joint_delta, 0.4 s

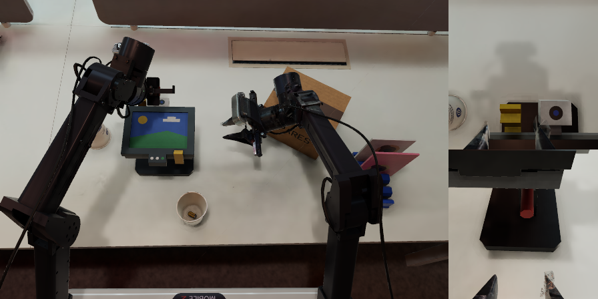R joints 11 126 106 -54 -58 -72, 435 -75 122, -2 87 -50, 100 2 -1, 35. L joints -24 122 137 -74 -14 -20, 491 134 207, 52 0 -86, 0 -100 1, 36. Camera 8 -11 957, 41 -6 -91, -2 -100 6

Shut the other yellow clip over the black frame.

R500500500500500500501 L507514512507502508501
